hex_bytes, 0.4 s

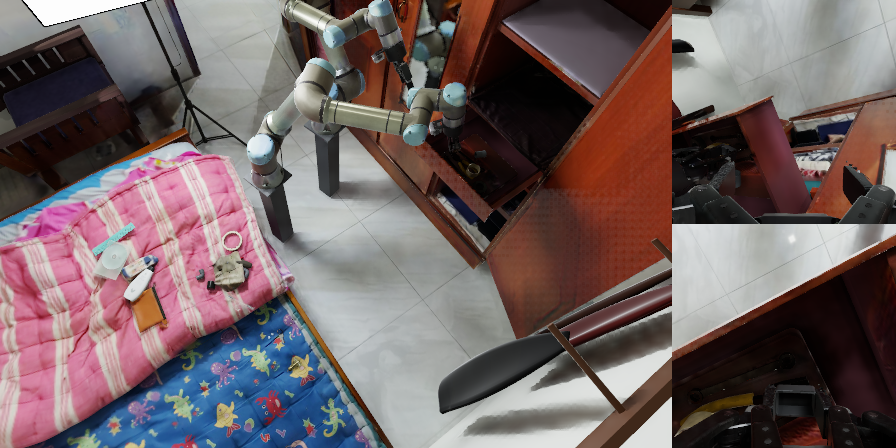R 448 1378 1032, 21 98 2, -13 0 99, 34. L 269 1248 1231, 41 82 -41, -14 50 85, 88. Camera 1888, -1 89 45, 100 1 0

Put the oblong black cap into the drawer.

8087FD8BE800800800FEF800800800800800800008
